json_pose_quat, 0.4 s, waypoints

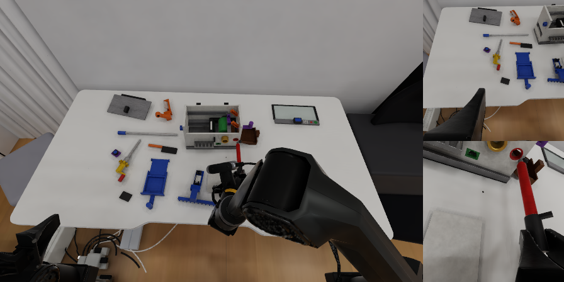R 301 -85 59, 77 -26 -58, 2 -90 43, 18. L 84 305 340, 76 0 -65, -2 -100 -2, 100. Camera 22 -2 684, 54 2 -84, 3 -100 0
{"right": {"position": [0.301, -0.085, 0.059], "rotation": [0.195, 0.883, 0.103, 0.415], "gripper": 0.018}, "left": {"position": [0.084, 0.305, 0.340], "rotation": [0.004, -0.909, 0.011, -0.416], "gripper": 0.100}}

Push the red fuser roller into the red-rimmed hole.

{"right": {"position": [0.315, -0.082, 0.061], "rotation": [0.192, 0.883, 0.109, 0.415], "gripper": 0.000}, "left": {"rotation": [0.003, -0.909, 0.011, -0.416]}}
